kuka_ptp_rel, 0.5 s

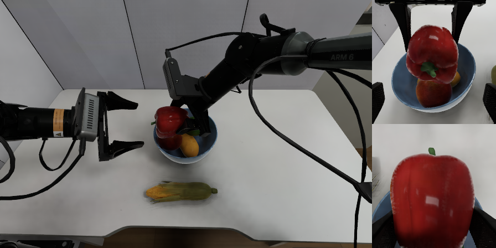R joints 31 106 -75 41 47 -103, 306 15 186, 3 61 -79, 93 28 25, 67. L joints -3 84 -30 89 -57 -29, 268 114 208, 35 -84 -42, -93 -26 -25, 99. Camera -1 -20 523, 65 3 -76, 2 -100 -2

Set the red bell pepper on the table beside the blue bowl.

R: PTP_REL {A1 0.04, A2 -0.01, A3 -0.02, A4 -0.13, A5 0.03, A6 0.09}
R: GRIP(26.2)
L: PTP_REL {A1 -9.99, A2 7.32, A3 -2.82, A4 -11.65, A5 5.55, A6 6.39}
